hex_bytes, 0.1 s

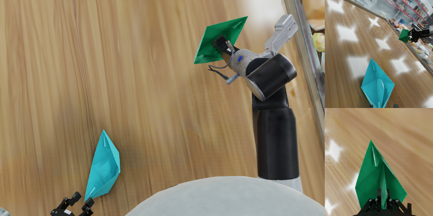R 139 942 358, -27 79 55, 54 59 -59, 7. L -192 973 -20, 53 41 74, 79 -56 -26, 40. Camera 1055, 0 98 21, 100 0 0

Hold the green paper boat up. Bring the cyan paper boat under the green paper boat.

800800800800800800EA97F17FB816800800800692
